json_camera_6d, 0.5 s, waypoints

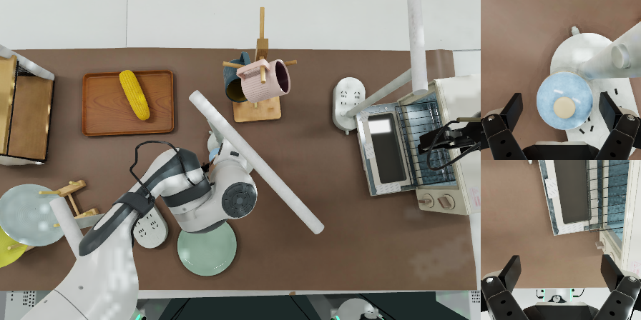R 432 -21 567, 0 25 97, 100 1 0, 88. L -71 -6 817, -20 -23 95, 87 -49 6, 87. Camera 864, 0 -11 -99
{"right": {"position": [0.432, -0.021, 0.567], "rotation": [0.010, -0.968, 0.250, 1.000, 0.011, -0.001], "gripper": 0.088}, "left": {"position": [-0.071, -0.006, 0.817], "rotation": [-0.450, -0.841, -0.300, 0.871, -0.487, 0.060], "gripper": 0.087}}

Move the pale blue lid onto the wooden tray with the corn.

{"right": {"position": [0.432, -0.021, 0.567], "rotation": [0.010, -0.968, 0.250, 1.000, 0.010, -0.001], "gripper": 0.088}, "left": {"position": [-0.069, -0.009, 0.821], "rotation": [-0.456, -0.838, -0.301, 0.871, -0.489, 0.042], "gripper": 0.087}}
